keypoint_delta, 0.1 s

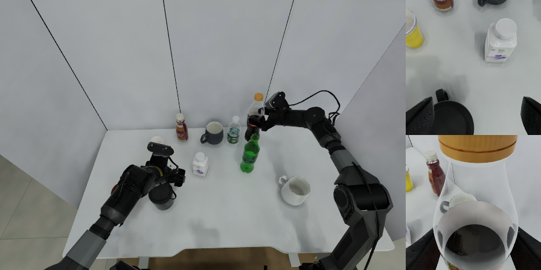R 196 587 565, -68 48 55, 63 0 78, 61. L -123 630 348, 19 82 54, 96 -2 -29, 81. Camera 844, -2 78 63, 100 2 0

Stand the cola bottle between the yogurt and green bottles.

R466466490503487517492485500 L500500500504500499496500501
